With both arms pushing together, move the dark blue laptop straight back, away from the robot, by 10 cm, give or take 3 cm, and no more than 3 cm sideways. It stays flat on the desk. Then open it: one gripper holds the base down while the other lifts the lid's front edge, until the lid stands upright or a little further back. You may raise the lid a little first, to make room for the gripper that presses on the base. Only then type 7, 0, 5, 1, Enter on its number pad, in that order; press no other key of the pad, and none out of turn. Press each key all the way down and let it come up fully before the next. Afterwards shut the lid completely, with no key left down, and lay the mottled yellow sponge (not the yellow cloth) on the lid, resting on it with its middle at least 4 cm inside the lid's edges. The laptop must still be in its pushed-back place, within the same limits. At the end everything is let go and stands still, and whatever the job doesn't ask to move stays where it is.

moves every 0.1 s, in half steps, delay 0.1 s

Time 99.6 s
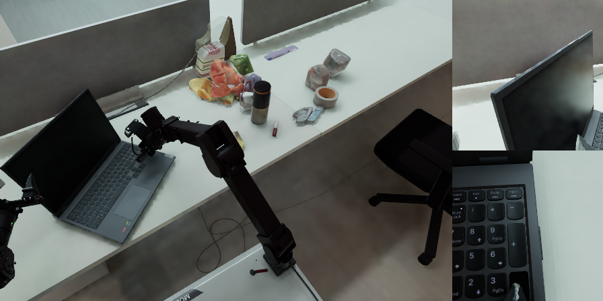C549 R426707429441576527542500591000 L363657363478501598598499522087

R519538488495502492500
R522540488495502490500
R510502499493502489500
R497464512491502488500
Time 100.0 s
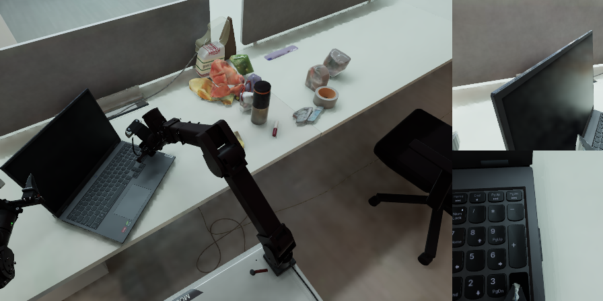C549 R426707429441576527542501591000 L363657363478501598598499522087

R507454500495502490500
R519452481
R530470455502496504500
R526476439505490510500
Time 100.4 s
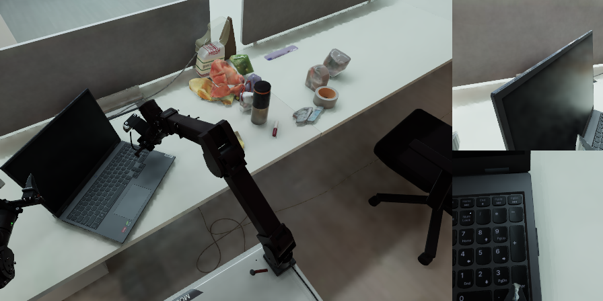C549 R429701426444579524542502591000 L363657363478501598598499522087

R515476438509488515500
R511478436510486518500
R512482432509486520500
R511486436509486520500
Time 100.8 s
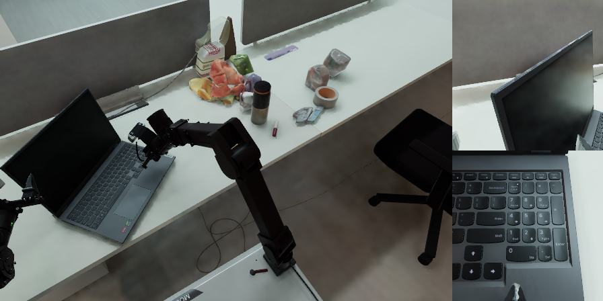C549 R434699412436573522534502594000 L363657363478501598598499522087

R509488435509486520500
R512490432508484521500
R511490434506484520500
R511492434506486520500
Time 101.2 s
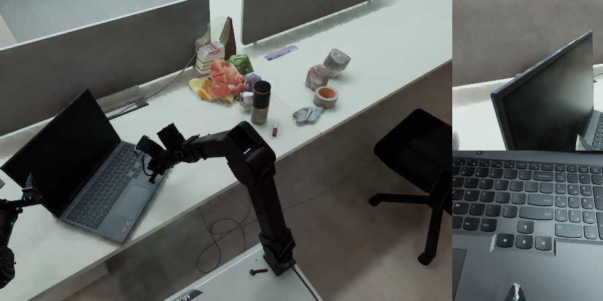C549 R438699397425564517524503597000 L363657363478501598598499522087

R512494432508486521500
R512494432506486520500
R509494433506486520500
R510496431506484520500
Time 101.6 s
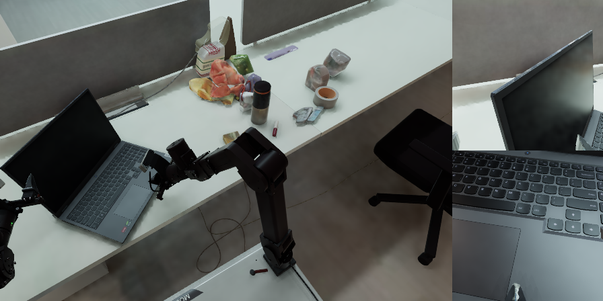C549 R441700385418556513516501599000 L363657363478501598598499522087

R512500432505486519500
R507506439503488518500
R501510449501490517500
R499510457502492515500
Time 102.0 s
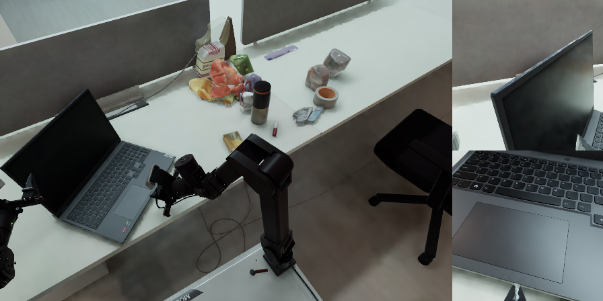C549 R443702372412547506507501600000 L363657363478501598598499522087

R499512464502492513500
R498508473501494510500
R495510485500498504500
R493512493
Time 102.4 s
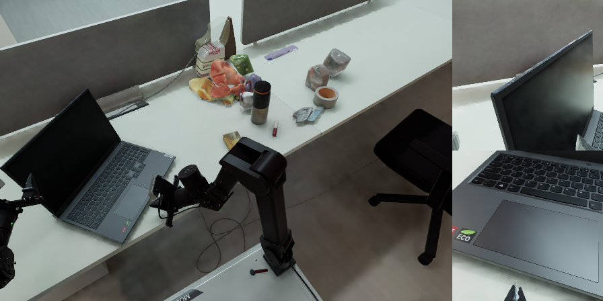C549 R443704367410543503503500600000 L363657363478501598598499522087

R495516497
R494514499
R493514500
R493514500
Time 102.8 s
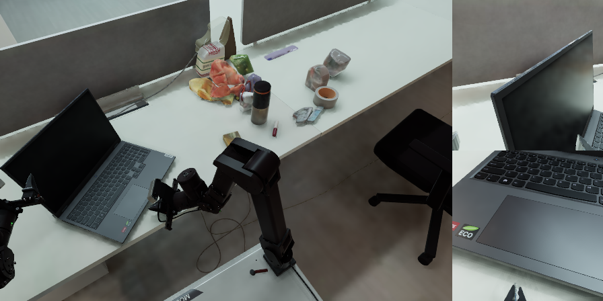C549 R442707366410543502503501600000 L363657363478501598598499522087

R494510501
R497504501
hold
hold
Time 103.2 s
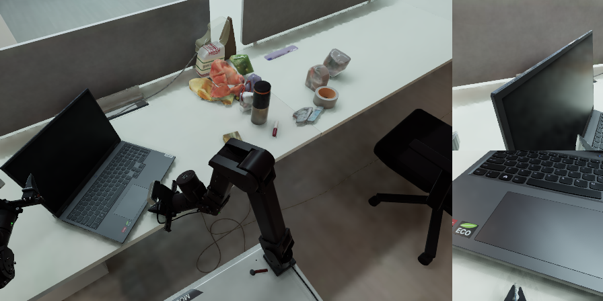C549 R441709366410543502503501600000 L363657363478501598598499522087

hold
hold
R493502503 L500502526
R485502505 L500506554
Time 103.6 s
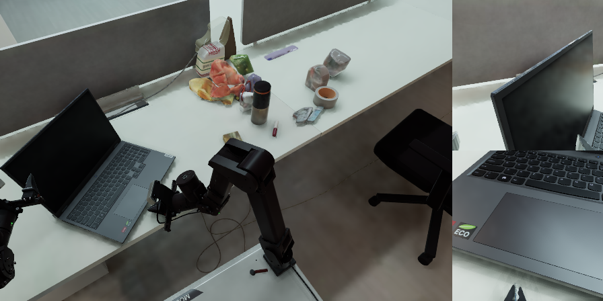C549 R441709366410543503504501600000 L363656364478500598598499522087

R484502507 L516506562
R490502505 L531502557
R496504502 L538494530
R497502501 L536498506
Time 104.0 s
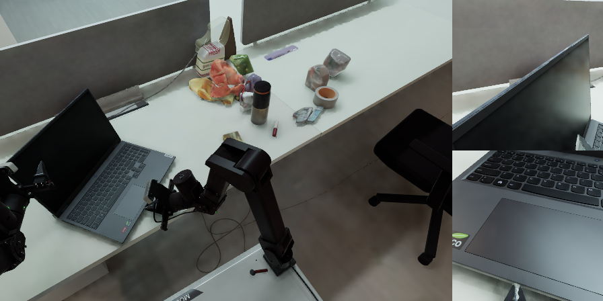C549 R438709368409542503504500600000 L367656374478500598598499522087

L543496491
L560492487499506502500
L579488486496510500500
R500502500499500497500 L592488484491512499500
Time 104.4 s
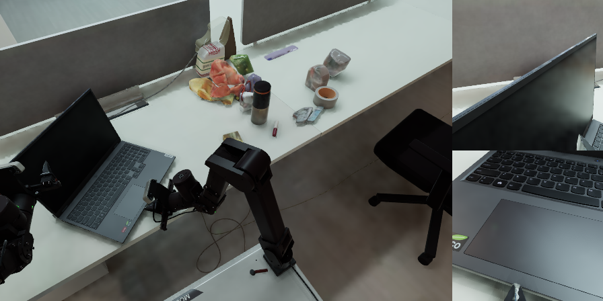C549 R438709368410543503504501600000 L373655370472504596596499528088

L600492482487514499500
R500500500499500497500 L605496483487516499500
L587498488489516498500
L587502488489516498500
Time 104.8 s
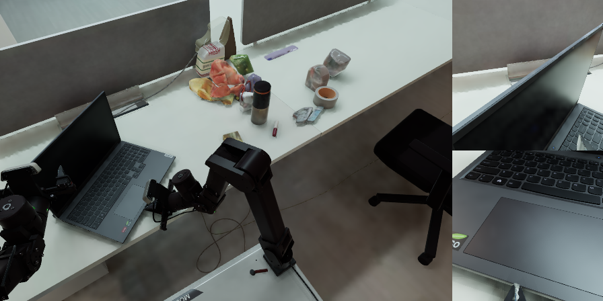C549 R438709368410544503504501600000 L385655366471513595596501529088

R500500500502500497500 L597508485489516495500
L590508488491516495500
L590514488491518495500
R500500500501500498500 L597522485487516494500
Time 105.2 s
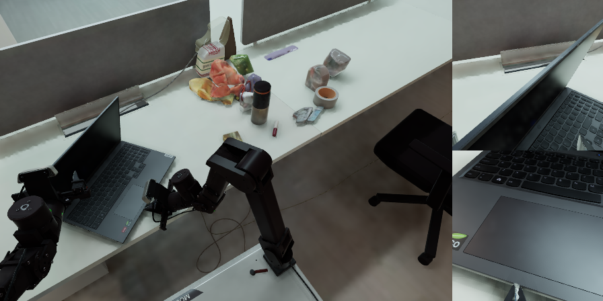C549 R438709367411545503504501600000 L394657363471519594596502529088

L588522486490516494500
L587530485488516493500
R499498502501500498500 L589538485486516492500
L584538486486516492500
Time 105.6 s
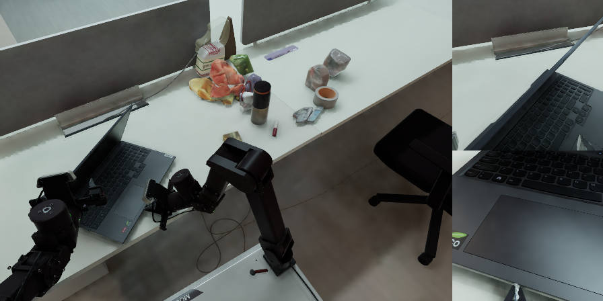C549 R438709367411546503504502600000 L406661359472526592596503528088

L579546486486514492500
R499498502501500498500 L579554483486512492500
L572556483485512493500
L566562484484510492500
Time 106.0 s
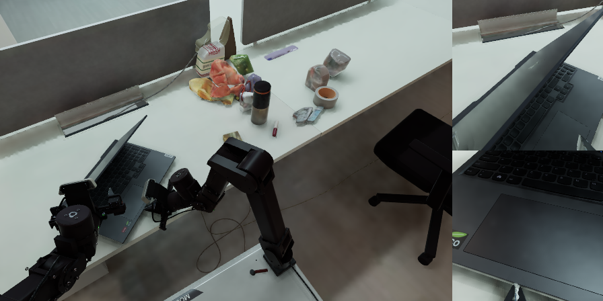C549 R438709367412547503504502600000 L417668356475533591597503525088

R499498502501500498500 L564570483484508492500
L560568483484510492500
L554572484485510493500
R499500502501500498500 L551576487490508494500
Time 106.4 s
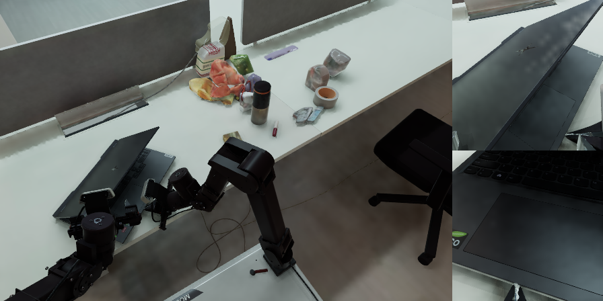C549 R438709367412548503504501600000 L424678353477540588597503524088

L547572489491506495500
R515490509501500503500 L539570491494504494500
R531480514501500506500 L531574491496502495500
R527484510 L520554491
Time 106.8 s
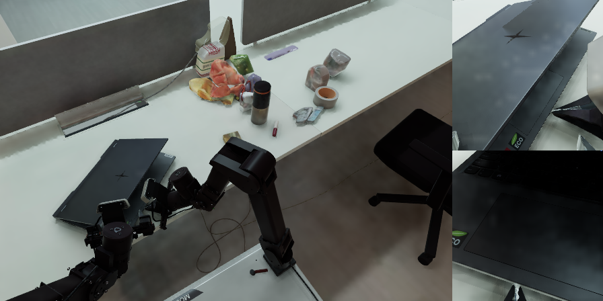C549 R441708369412547504505500600000 L431691351479544588598502522088

R530478516498500503514 L511546493
R540468527498500503506 L510546495497500498500
R544466532 L510554492494502499500
R536472537496502495500 L508552491494502499500
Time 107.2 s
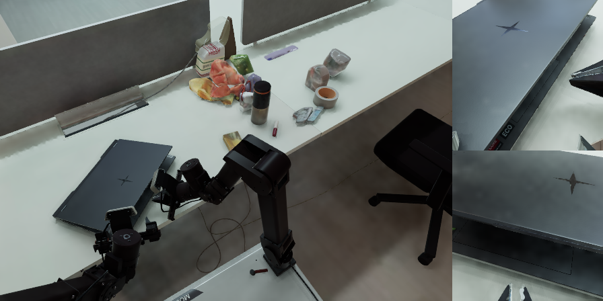C549 R447701376411545507508499600003 L433698351480545587598501522088

R529472544495506490507 L505550491
R521472546495506490507 L505548491
R523476550494510487514 L503544492
R527478552493512484511 L501542494
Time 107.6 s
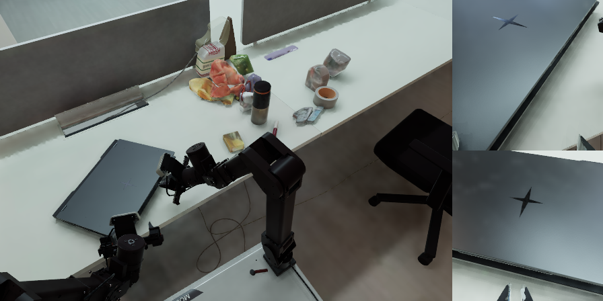C549 R451696385415551511513501599013 L434704351481545587598501521088

R525478551495514485506 L501538494
R535484550495518485513 L500534493
R546486552493522484513 L499532494
R543488545494520487507 L499528494
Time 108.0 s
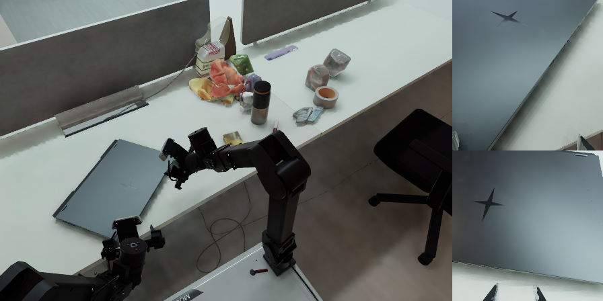C549 R457691396422559520525501597030 L434708352480544588598500522088

R546490540496522488514 L499530490492502502500
R554494543493524489513 L498532487489502503500
R543494534494520491507 L500532486489502503500
R550496533495524492514 L496514483487504502500
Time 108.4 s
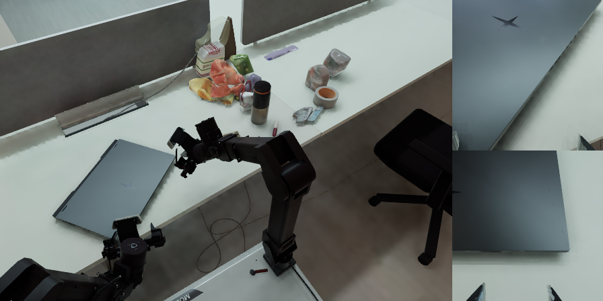C549 R466690405430565530539500592043 L434707352480542588597499523088

R559496534493526493514 L494496482487504502500
R548496529494522494507 L494494482489502503500
R544498527494522494512 L490470486494498501500
R547500527493524496511 L488448485
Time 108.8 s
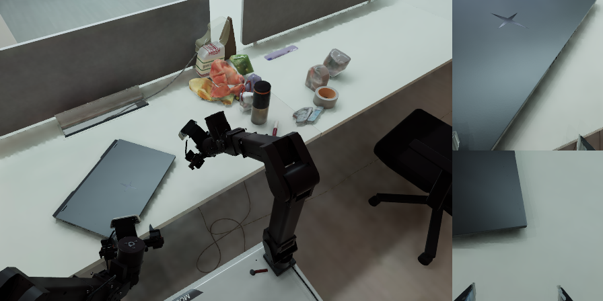C549 R476689411440570538553500585064 L433702350482546587598500521088

R551498532493524496506 L488442488
R553500533493524496509 L476454474496494502500
R553504533493526496508 L466460460495492504500
R550506529493524496500 L464466459495490504500
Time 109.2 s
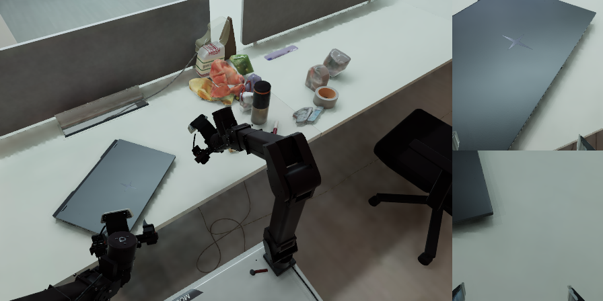C549 R485689417448573545565499576074 L431691347481545587598499522088

R550510529491524495505 L458482450495486504500
R554514531491526495505 L452494440493484503500
R550514529491524495500 L453496443495484504500
R549514531490524496500 L452498440495484504500
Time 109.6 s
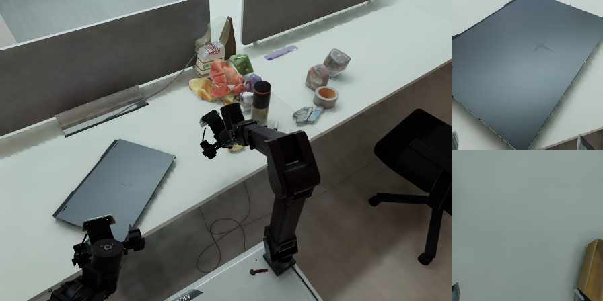C549 R495691423459577549576499565078 L423686338474546585596499529088

R553516533490526496500 L450500436495484504500
R552518530490524496500 L451502442495484504500
R547518527492522497500 L462506455495486504500
R540516523494520499500 L473506467495490504500
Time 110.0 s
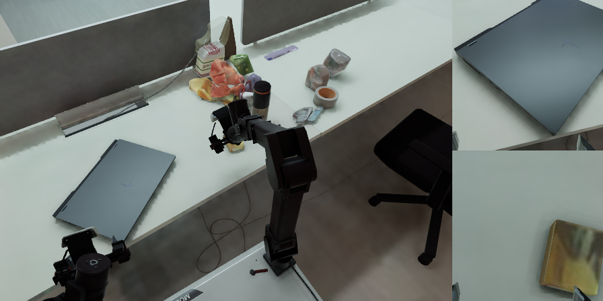C549 R505693429469580551584499554078 L416685328468546583593499537088

R537516520494518499500 L479506473496492502500
R529512518494516499500 L481508477498494503500
R524510515494512501500 L483508482497494505500
R520508510494510501500 L488508488497494505500
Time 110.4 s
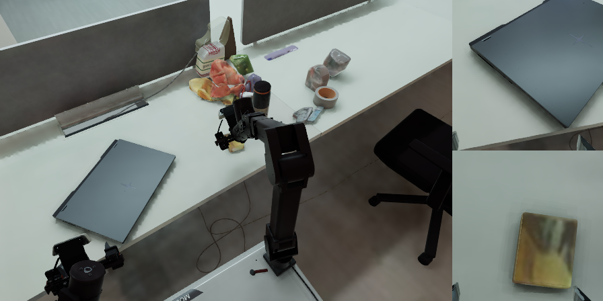C549 R510695433475582552589499545078 L413684324466546582592499539088

R516508508494508501500 L493506493498496503500
R514508508497508501500 L493506496
R515508507497508501500 L493506496
R515506509497508501500 L495506497
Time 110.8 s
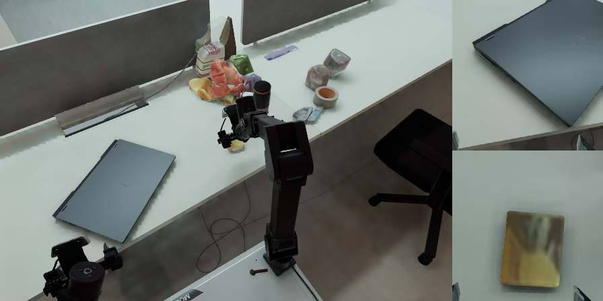C549 R513696434478583551591499541078 L413684324465546581592499540088

R514506508497508501500 L496506495
R510506504497506501500 L496506495
R504504500 L493506496
L493506496
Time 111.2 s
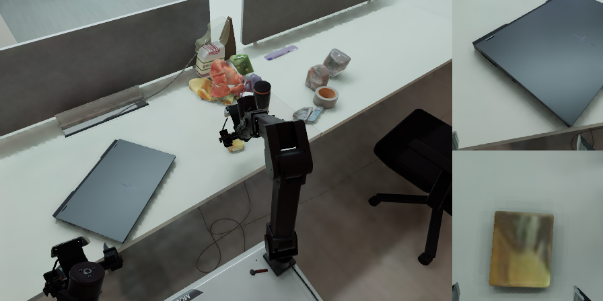C549 R515697436480583552592498539078 L413684324465546581592499540088

L495508497
R501504498 L496508495
R501504498 L495508497
L493508496
L495506497
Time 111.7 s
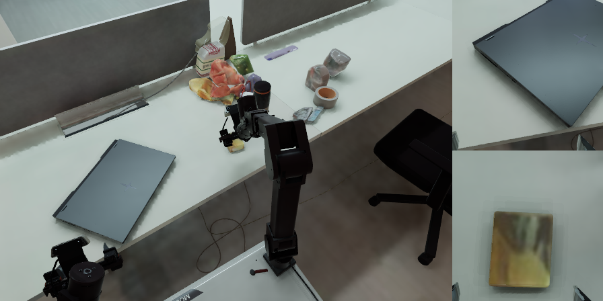C549 R515697436480583551593499538078 L413685324465546581592500540088

L495506497
L495506497
L495506497
L495506497
L495506497
L495506497
L497504498
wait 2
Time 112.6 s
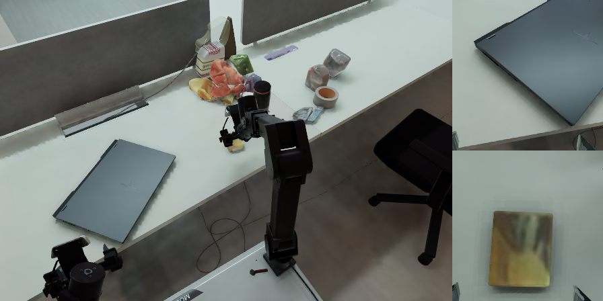C549 R515697436480583551593499538078 L413685324464547581592501540088

hold
R496508510
R494514517500502500500
R489522533502506501500
R485522543504506500500
R489514533504506500500
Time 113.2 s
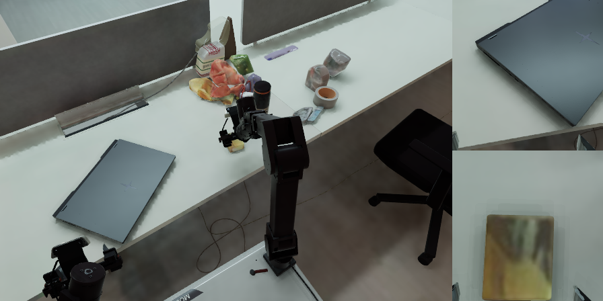C549 R514703440481584550594501535078 L412685324464547581591501541088

R492514521
R497516517
R496518514
R498516511
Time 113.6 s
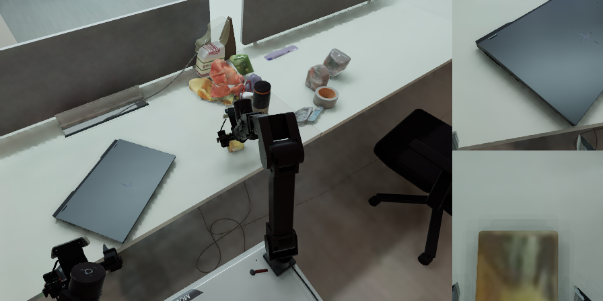C549 R513707442481584551594501534078 L412685324464547581591501541088

R497512508
R499512506
R500512504
R500512504
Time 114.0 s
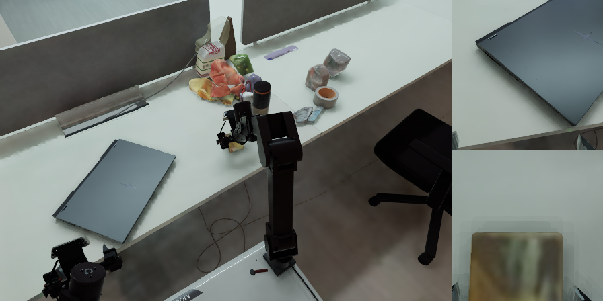C549 R513710442481584551594501534078 L412685324464547581591501541088

R500510504
R500504504
R500500504
R500498504
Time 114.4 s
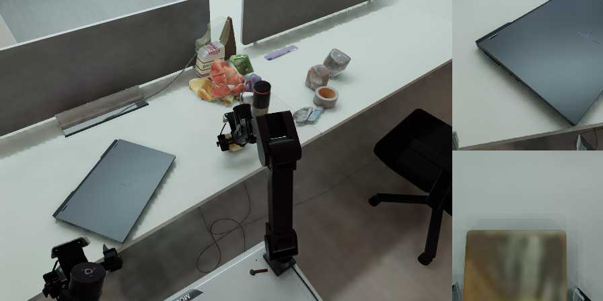C549 R513711442481584551594501534078 L412685324464547581591501541088

R500498504
R500498504
R500498504
R500498504
R500496504
R501496503
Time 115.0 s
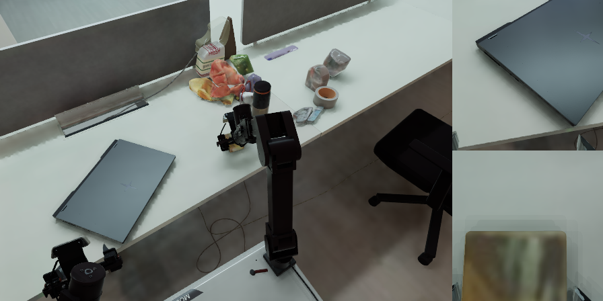C549 R513711443481584551594501534078 L412685324464547581591501541088

R501496503
R501496503
R501496503
R501496503
R499496502501502498460
R499498502501502498460
R499498502501500498460
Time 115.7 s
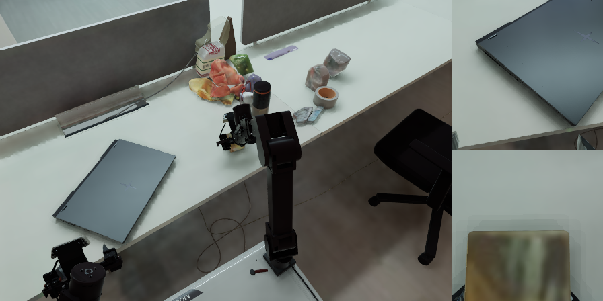C549 R513712443482584551594500533060 L412685324464547581591501541088

R501496503502500501460
R501498503502500501460
R498498503502500501460
R497482501
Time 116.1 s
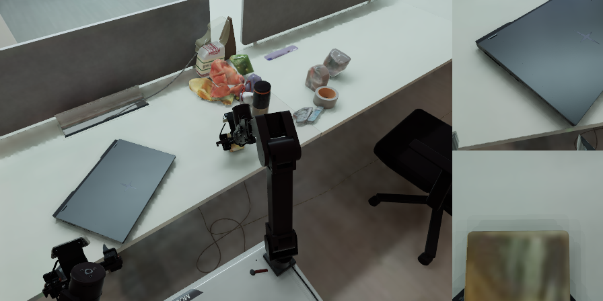C549 R513711443482584552594500533060 L412685324464547581591501541088

R497468501
R501432487
R506406475
R505434480
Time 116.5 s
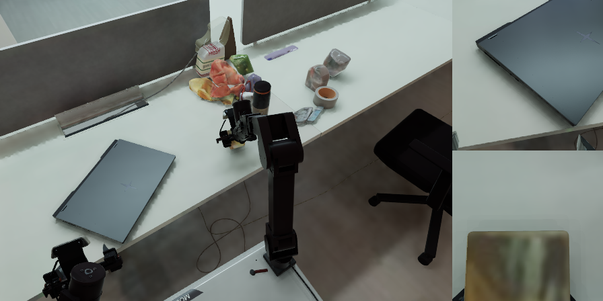C549 R513701441482583552594500533060 L412685324464547581591501541088

R502478489
R500504493
R498502496
hold
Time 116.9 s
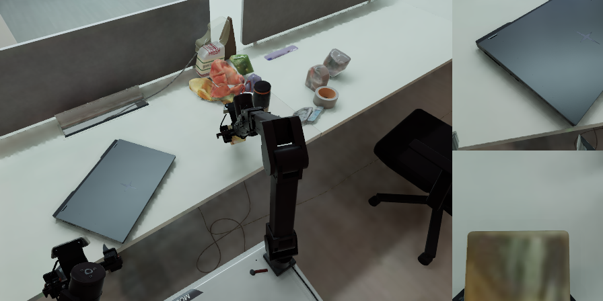C549 R513698440482583553594500533060 L412685324464547581591501541088

hold
R480498490
R459494482498498499490
R440490475498496499490
R434484473
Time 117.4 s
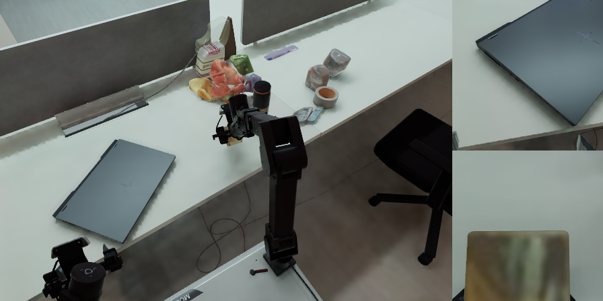C549 R506698437481584551594500535060 L412685324464547581591501541088

R436482474502498501490
R435482476
R435484476
R435486476503500499490
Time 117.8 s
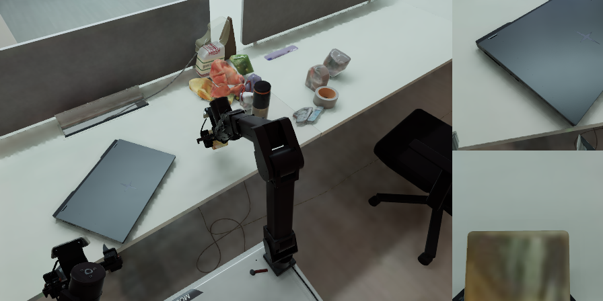C549 R493696431479584551593500537060 L412685324464547581591501541088

R435488476
R436492474500500500490
R436494474
R436496474498500499490
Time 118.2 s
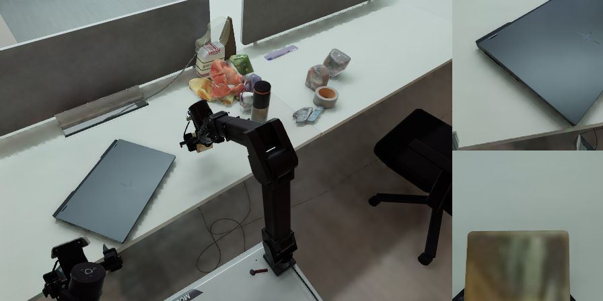C549 R479694426478584550592500539060 L412685324464547581591501541088

R435496476
R438498475501500498490
R438500475
R436500474501500498490
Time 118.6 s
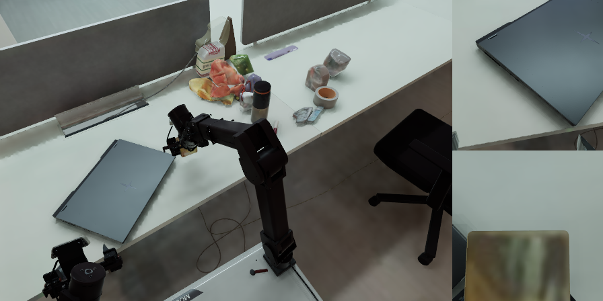C549 R466694421478584550591500541060 L412685324464547581591501541088

R436498474
R436498474500500500490
R435500476500500500490
R438502475501500498490
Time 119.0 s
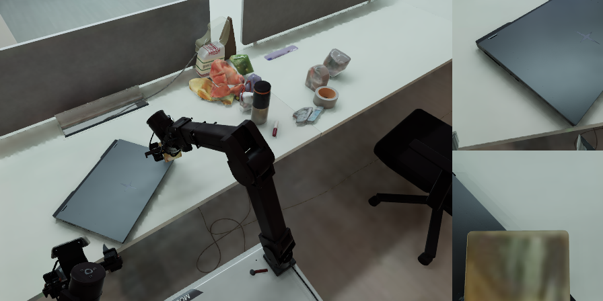C549 R452694416476584549590500543060 L412685324464547581591501541088

R438504475501500498490
R438504475
R438506475501500498490
R440512475
